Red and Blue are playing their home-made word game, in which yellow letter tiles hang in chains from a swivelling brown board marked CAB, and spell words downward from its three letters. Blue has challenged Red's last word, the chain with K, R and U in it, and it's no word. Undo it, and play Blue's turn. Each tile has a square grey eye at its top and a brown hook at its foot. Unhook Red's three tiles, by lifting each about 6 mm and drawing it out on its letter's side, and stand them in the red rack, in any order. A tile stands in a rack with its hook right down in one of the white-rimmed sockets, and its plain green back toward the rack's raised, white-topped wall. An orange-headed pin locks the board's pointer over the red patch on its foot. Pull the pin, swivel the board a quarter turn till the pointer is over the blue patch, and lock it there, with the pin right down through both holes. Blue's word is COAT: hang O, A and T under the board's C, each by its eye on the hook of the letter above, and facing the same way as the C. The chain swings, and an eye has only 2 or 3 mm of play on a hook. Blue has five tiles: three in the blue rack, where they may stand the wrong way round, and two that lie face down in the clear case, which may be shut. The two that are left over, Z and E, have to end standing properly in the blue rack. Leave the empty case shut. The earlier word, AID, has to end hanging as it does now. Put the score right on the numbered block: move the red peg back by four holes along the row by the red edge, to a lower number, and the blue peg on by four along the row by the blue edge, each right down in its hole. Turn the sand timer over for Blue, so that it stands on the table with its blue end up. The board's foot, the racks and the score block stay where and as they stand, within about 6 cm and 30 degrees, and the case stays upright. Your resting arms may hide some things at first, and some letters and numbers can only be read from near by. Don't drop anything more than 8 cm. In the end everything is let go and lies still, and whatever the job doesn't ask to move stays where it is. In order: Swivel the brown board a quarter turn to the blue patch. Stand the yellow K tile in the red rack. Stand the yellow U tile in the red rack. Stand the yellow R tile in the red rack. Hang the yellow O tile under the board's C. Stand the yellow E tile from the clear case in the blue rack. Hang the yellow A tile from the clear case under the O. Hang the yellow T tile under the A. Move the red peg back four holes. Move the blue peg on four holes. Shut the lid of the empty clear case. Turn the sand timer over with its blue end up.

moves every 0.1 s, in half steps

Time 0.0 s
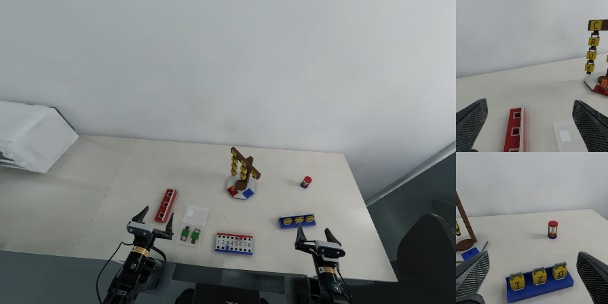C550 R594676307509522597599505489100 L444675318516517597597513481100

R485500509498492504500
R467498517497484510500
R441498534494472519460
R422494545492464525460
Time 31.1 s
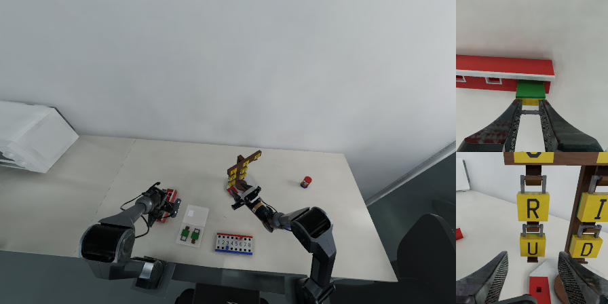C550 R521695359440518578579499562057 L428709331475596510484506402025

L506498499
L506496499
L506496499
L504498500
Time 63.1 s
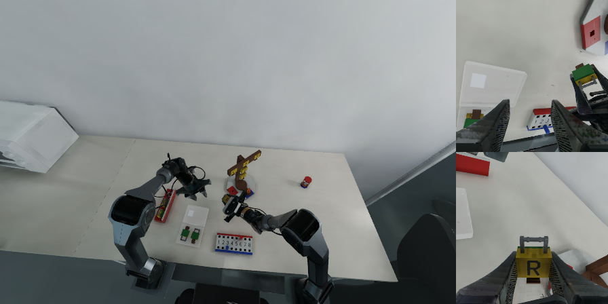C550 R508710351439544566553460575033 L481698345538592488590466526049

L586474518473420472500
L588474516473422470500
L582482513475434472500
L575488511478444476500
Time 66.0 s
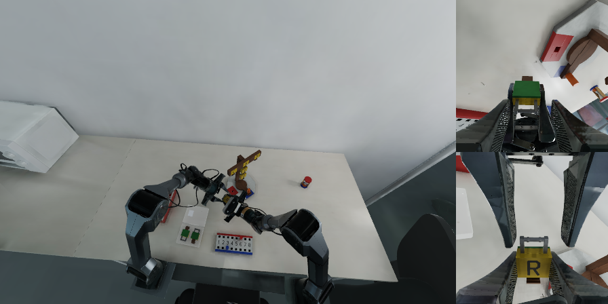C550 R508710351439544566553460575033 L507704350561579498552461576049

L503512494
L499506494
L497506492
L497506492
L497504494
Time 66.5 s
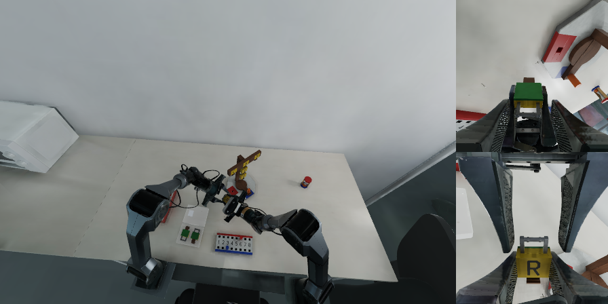C550 R508710351439544566553460575033 L507705349561579498552462576049

hold
hold
hold
L500500498500502498468
L500500498500502498468
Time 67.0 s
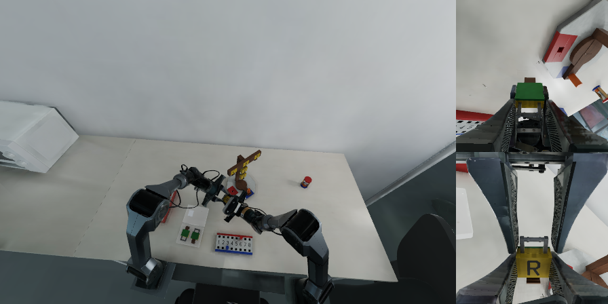C550 R508710351439544566553460575033 L507705349561579498553462576031

L500500500500500498480
L500500500500500500492
L500500500500500500492
L500498500500500500492
R500500500500500500525
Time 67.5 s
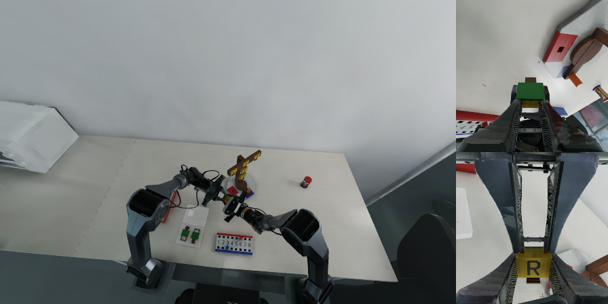C550 R508710351439544566553460575037 L507705349561579498553461576026

R500500500500500500525
R500500500500500500517
hold
hold
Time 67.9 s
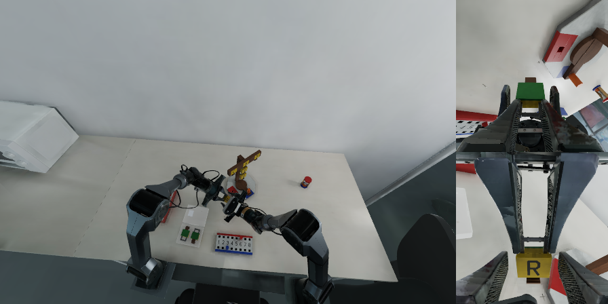C550 R508710351439544566553460575057 L507705349561579498553461576026

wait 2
R511494491
R522488480
R539478464
R550468451
R583464444502502498489 L481504508502510504490
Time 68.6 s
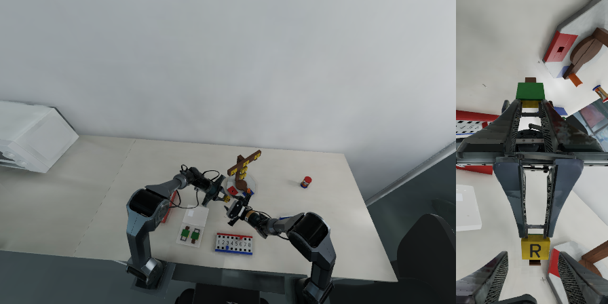C550 R513707345440545566553460575055 L507705349561579497553462575026

R613464439502504496489 L459510514505518508490
R637472439499508494494 L414510526516538519490
R647482438497508494500 L375512536524554526490
R649488438494512499500 L351502538533566533490
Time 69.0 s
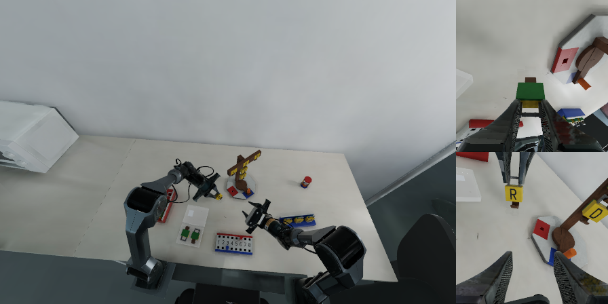C550 R536703336445548569555459573047 L494706353553584493570461560026

R649492436492516503500 L343494535536572537490
R639492439489522507500 L350484526536574539490
R631494444487528511500 L356474523538574539490
R620500453485532515500 L369468518536574537490
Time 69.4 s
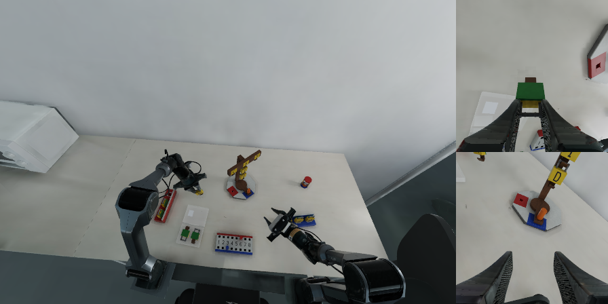C550 R560700328454548574567465565047 L470704357533594492593469520026

R614510455483536514500 L377466517534576537490
R611516460479538516500 L391470514529578535490
R609518464479540516500 L399472511525580534490
R611524464478544520500 L413476510519582532490
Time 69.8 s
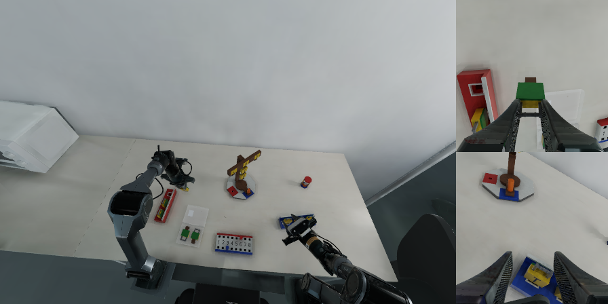C550 R581702323469553579584476549047 L453700358514599497596486475026

R613526465480546524500 L421480509515584533490
R622528475487548529500 L432484508509584531490
R629532486495550535500 L440488508505586530490
R613532502503542530500 L448494507501586528490
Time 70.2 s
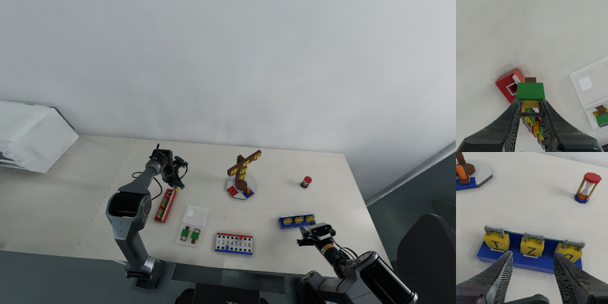C550 R602708320483556581597494524047 L443699359498600498575500434026

R592534514508532521500 L454498506496586526490
R554526519507520509500 L462504506492586525490
R528520521504512504500 L470510505488586523490
R511510513504506502500 L478518504484586522490
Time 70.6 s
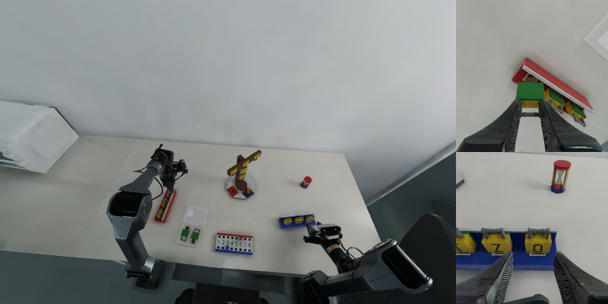C550 R611712322489553584599500513047 L437699359486599498537504407026

R503504508 L482524502480584520490
L486526501480576518490
L490526499479568514490
L492524499483552512490
